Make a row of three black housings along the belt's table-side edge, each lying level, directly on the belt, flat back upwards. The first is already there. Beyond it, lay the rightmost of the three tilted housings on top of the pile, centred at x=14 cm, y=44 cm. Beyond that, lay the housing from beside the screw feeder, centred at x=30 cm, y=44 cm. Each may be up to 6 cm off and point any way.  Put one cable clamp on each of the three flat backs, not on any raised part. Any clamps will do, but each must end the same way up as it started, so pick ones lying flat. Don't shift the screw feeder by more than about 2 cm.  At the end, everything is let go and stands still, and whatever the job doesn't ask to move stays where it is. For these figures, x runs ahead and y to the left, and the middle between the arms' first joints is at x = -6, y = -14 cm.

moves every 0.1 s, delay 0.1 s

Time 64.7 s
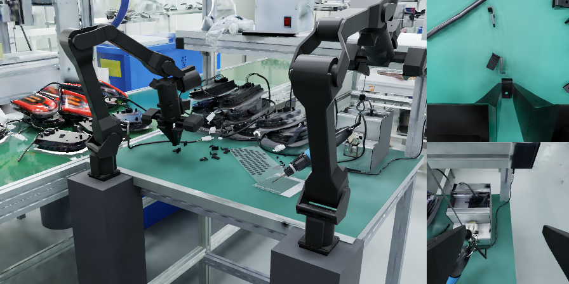C519 R602548524546562563581500441085 L469610580509597522590501456010

L488479521501494499500
L483473529501492500500
L478472537502488500500
L476475542503486500500
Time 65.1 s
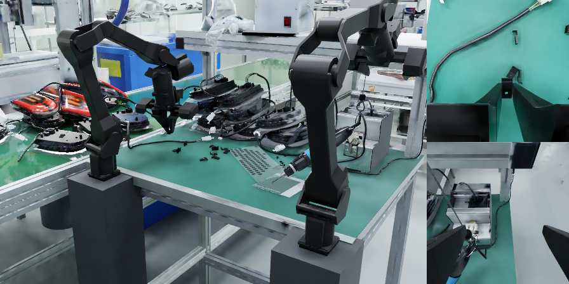C519 R602548524546562563581500441085 L462601590507597524594502466010

L474481546503484499500
L472484547503484499500
L472486548503483500500
L472486549503483500500
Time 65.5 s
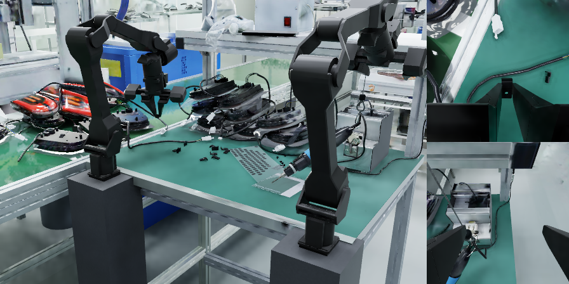C519 R602548524546562563581500441085 L451594609501596529599502489010

L473486548503483499500
L472486548503483499500
L472486548503483500500
L472486548503483500500
